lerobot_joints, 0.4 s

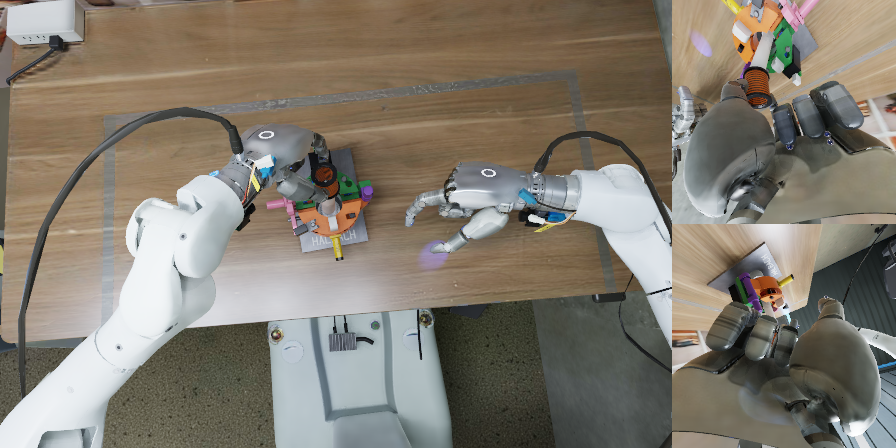R joints -37 -55 -28 -82 20 50 50, 423 -123 209, -39 62 -68, -80 -59 -7, 45, tips -59 -133 237, -57 -187 236, -27 -142 136, -6 -143 132, 16 -145 128. L joints 20 45 39 -124 24 37 -55, 524 32 231, -23 -33 -92, 97 -4 -22, 35, tips -50 147 227, -49 192 228, -21 153 128, -1 156 123, 20 157 118. Camera 347 29 888, 16 -2 -99, -11 -99 0
{"right_j1.pos": -37.5, "right_j2.pos": -55.2, "right_j3.pos": -27.7, "right_j4.pos": -82.0, "right_j5.pos": 19.8, "right_j6.pos": 49.5, "right_j7.pos": 50.2, "right_grip.pos": 47, "right_thumb_x.pos": -59.1, "right_thumb_y.pos": -132.9, "right_thumb_z.pos": 237.2, "right_index_x.pos": -57.2, "right_index_y.pos": -187.3, "right_index_z.pos": 235.9, "right_middle_x.pos": -26.6, "right_middle_y.pos": -141.8, "right_middle_z.pos": 136.5, "right_ring_x.pos": -5.6, "right_ring_y.pos": -143.4, "right_ring_z.pos": 132.0, "right_little_x.pos": 15.9, "right_little_y.pos": -145.1, "right_little_z.pos": 128.3, "left_j1.pos": 20.2, "left_j2.pos": 45.0, "left_j3.pos": 39.1, "left_j4.pos": -123.7, "left_j5.pos": 23.9, "left_j6.pos": 36.6, "left_j7.pos": -54.8, "left_grip.pos": 36, "left_thumb_x.pos": -49.6, "left_thumb_y.pos": 147.3, "left_thumb_z.pos": 226.8, "left_index_x.pos": -49.2, "left_index_y.pos": 192.3, "left_index_z.pos": 228.0, "left_middle_x.pos": -21.5, "left_middle_y.pos": 153.3, "left_middle_z.pos": 127.7, "left_ring_x.pos": -0.5, "left_ring_y.pos": 155.8, "left_ring_z.pos": 122.9, "left_little_x.pos": 20.3, "left_little_y.pos": 157.1, "left_little_z.pos": 118.2}

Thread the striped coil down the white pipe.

{"right_j1.pos": -37.5, "right_j2.pos": -55.2, "right_j3.pos": -27.7, "right_j4.pos": -82.0, "right_j5.pos": 19.8, "right_j6.pos": 49.5, "right_j7.pos": 50.2, "right_grip.pos": 50, "right_thumb_x.pos": -59.1, "right_thumb_y.pos": -133.0, "right_thumb_z.pos": 237.2, "right_index_x.pos": -57.0, "right_index_y.pos": -186.6, "right_index_z.pos": 235.9, "right_middle_x.pos": -26.6, "right_middle_y.pos": -141.8, "right_middle_z.pos": 136.5, "right_ring_x.pos": -5.6, "right_ring_y.pos": -143.4, "right_ring_z.pos": 132.0, "right_little_x.pos": 15.9, "right_little_y.pos": -145.1, "right_little_z.pos": 128.3, "left_j1.pos": 21.0, "left_j2.pos": 45.4, "left_j3.pos": 39.4, "left_j4.pos": -125.2, "left_j5.pos": 24.9, "left_j6.pos": 37.4, "left_j7.pos": -54.6, "left_grip.pos": 22, "left_thumb_x.pos": -49.7, "left_thumb_y.pos": 146.9, "left_thumb_z.pos": 226.9, "left_index_x.pos": -49.1, "left_index_y.pos": 192.2, "left_index_z.pos": 227.9, "left_middle_x.pos": -21.5, "left_middle_y.pos": 153.3, "left_middle_z.pos": 127.7, "left_ring_x.pos": -0.5, "left_ring_y.pos": 155.8, "left_ring_z.pos": 123.0, "left_little_x.pos": 20.3, "left_little_y.pos": 157.1, "left_little_z.pos": 118.2}
